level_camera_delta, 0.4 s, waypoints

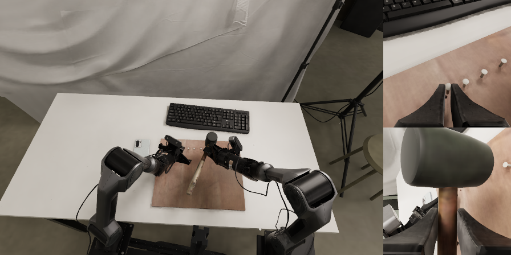R 79 819 430, -64 50 59, 48 85 -20, 19. L -37 907 489, 42 60 68, 85 0 -53, 6. Camera 946, 1 83 56, 100 -1 0

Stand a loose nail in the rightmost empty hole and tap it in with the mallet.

R500500500500500500481 L495507498501499500494
